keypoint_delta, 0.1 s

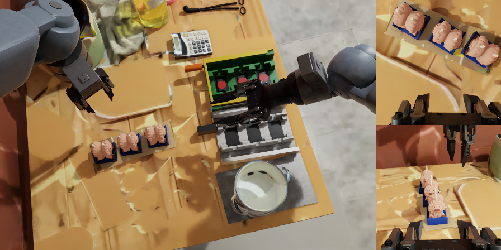R 11 746 309, -89 44 -8, -8 2 100, 47. L -258 759 343, -1 100 0, -78 0 -62, 47. Camera 868, -7 93 35, 100 7 0

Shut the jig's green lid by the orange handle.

R527498498499503502502503511 L500500500497500497504500503
